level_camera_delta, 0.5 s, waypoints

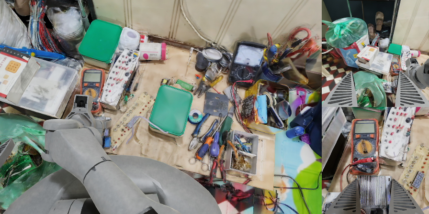R -177 807 238, 1 92 39, 100 0 -4, 88. L -356 516 91, -6 59 80, 100 -1 8, 119. Camera 835, 7 94 35, 100 -7 0

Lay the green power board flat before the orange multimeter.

R501500500500500500512
